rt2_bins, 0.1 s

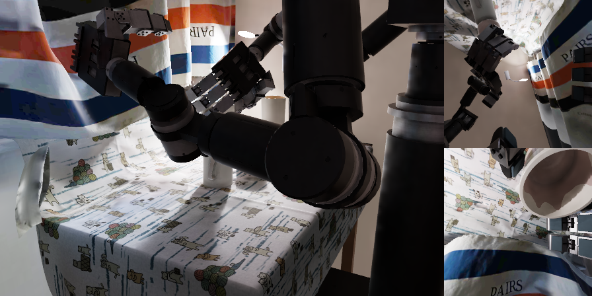R 442 20 189, 77 -23 -59, -38 -91 -14, 63, tips -109 -52 140, -135 -143 135, -96 -145 137, -71 -164 130. L 457 251 377, -34 -94 -3, 86 -30 -42, 114, tips -109 42 144, -159 173 130, -135 195 129, -108 213 121. Camera -87 921 377, 47 -84 -26, -87 -49 0

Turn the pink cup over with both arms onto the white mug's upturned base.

0 128 128 129 128 128 128 51 128 130 129 126 126 130 123 122 127 123 122 127 128 128 128 128 128 128 0 128 128 128 128 128 128 128 128 128 128 128 128
